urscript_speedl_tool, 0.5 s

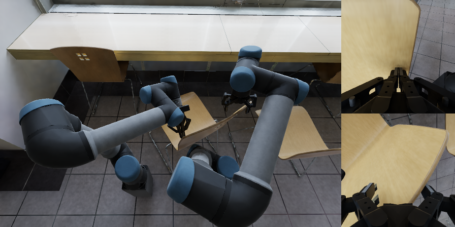R 331 613 425, 12 96 -25, 96 -18 -22, 85. L 71 716 340, 26 67 -70, -94 0 -35, 1. Camera 684, 1 83 55, 100 -1 0

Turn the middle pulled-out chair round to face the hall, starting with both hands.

speedl(in_tool([0.016, 0.002, -0.004, 0.00, 0.02, -0.06]), a=5) # right
rq_move(0) # right
speedl(in_tool([0.011, -0.013, -0.002, 0.00, 0.00, 0.00]), a=5) # left
rq_move(255) # left
